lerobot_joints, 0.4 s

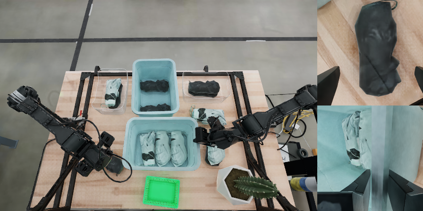R joints 25 70 51 -32 17 109, -88 -149 174, 3 68 -73, -2 -73 -68, 16. L joints -36 77 57 -62 0 -5, -143 272 119, -7 -11 -99, -85 53 0, 80. Camera -260 7 934, 41 1 -91, 0 -100 -1
{"right_j1.pos": 24.7, "right_j2.pos": 69.5, "right_j3.pos": 50.6, "right_j4.pos": -32.3, "right_j5.pos": 17.4, "right_j6.pos": 109.4, "right_grip.pos": 20, "left_j1.pos": -35.8, "left_j2.pos": 77.2, "left_j3.pos": 56.5, "left_j4.pos": -62.3, "left_j5.pos": -0.3, "left_j6.pos": -4.6, "left_grip.pos": 99}

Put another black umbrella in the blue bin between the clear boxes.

{"right_j1.pos": 24.7, "right_j2.pos": 69.5, "right_j3.pos": 50.6, "right_j4.pos": -32.3, "right_j5.pos": 17.4, "right_j6.pos": 109.4, "right_grip.pos": 0, "left_j1.pos": -36.6, "left_j2.pos": 77.0, "left_j3.pos": 54.9, "left_j4.pos": -61.1, "left_j5.pos": -0.4, "left_j6.pos": -6.1, "left_grip.pos": 100}
